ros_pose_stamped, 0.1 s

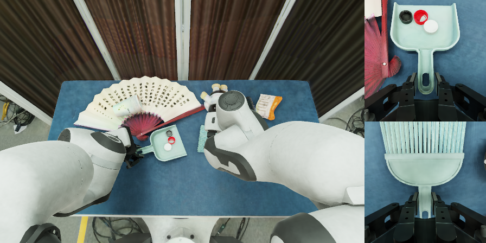R 480 -193 38, -3 -19 -98, 99 -13 0, 20. L 419 173 40, 15 -40 -90, -92 -38 2, 29. Camera 216 -22 885, 37 3 -93, 4 -100 -2
right_pose: {position: {x: 0.4795, y: -0.1931, z: 0.0384}, orientation: {x: 0.749, y: 0.655, z: -0.074, w: 0.062}}
right_gripper: {position: 0.0199}
left_pose: {position: {x: 0.4193, y: 0.1730, z: 0.0402}, orientation: {x: 0.812, y: -0.541, z: 0.178, w: 0.129}}
left_gripper: {position: 0.0286}

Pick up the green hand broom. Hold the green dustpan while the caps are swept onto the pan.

right_pose: {position: {x: 0.4836, y: -0.1953, z: 0.0373}, orientation: {x: 0.749, y: 0.655, z: -0.074, w: 0.061}}
right_gripper: {position: 0.0000}
left_pose: {position: {x: 0.4193, y: 0.1730, z: 0.0403}, orientation: {x: 0.812, y: -0.541, z: 0.177, w: 0.129}}
left_gripper: {position: 0.0004}
